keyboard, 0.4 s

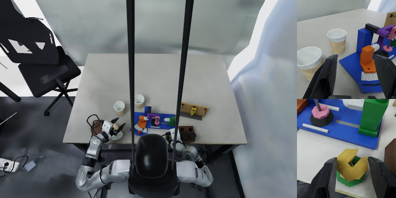R 117 1002 347, -20 62 76, 97 0 25, 36. L -172 906 392, 64 17 75, 76 -1 -65, 47. Camera 1061, -1 86 51, 100 2 0

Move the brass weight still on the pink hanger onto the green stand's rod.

R> f9 x13
